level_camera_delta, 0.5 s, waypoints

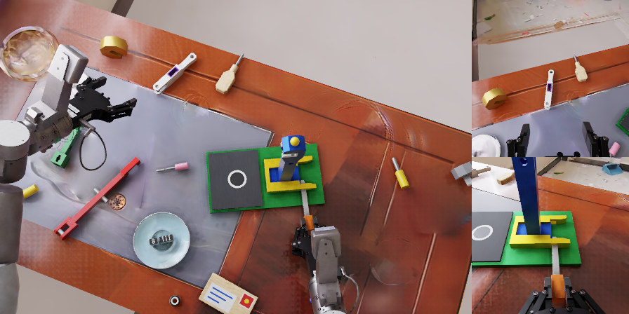R 151 1061 200, -8 50 86, 100 0 9, 16. L -230 913 427, 50 58 64, 80 -3 -60, 70. Camera 1093, 0 95 31, 100 0 0

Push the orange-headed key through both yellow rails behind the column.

R499500514500500500485
